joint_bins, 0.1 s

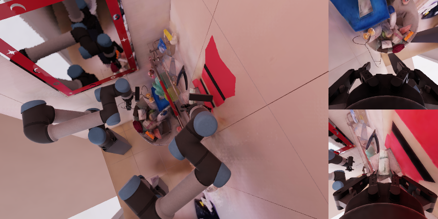R joints -177 -85 43 -70 -71 -35, 492 -61 691, 34 35 -87, 67 -74 -3, 38. L joints -205 -116 116 -88 -90 17, 326 300 312, -2 1 -100, -67 -74 0, 85. Camera 214 -149 1527, 19 20 -96, 72 -69 0

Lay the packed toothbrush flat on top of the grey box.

128 127 130 126 128 128 151 128 128 128 128 128 128 255
